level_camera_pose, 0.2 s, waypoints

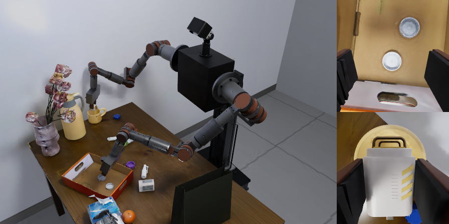R -547 1174 1800, -17 98 4, 20 0 98, 34. L -331 1164 1147, -38 91 14, 37 1 93, 57. Base. Head 0 50. Camera 1307, 0 56 83, 100 0 0
R363794700483598504520500598034 L417791537462591514537501593057 B500500500 E500500

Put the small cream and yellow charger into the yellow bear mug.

R363794701482598504520499598028 L417791537461591514537501593056 B500500498
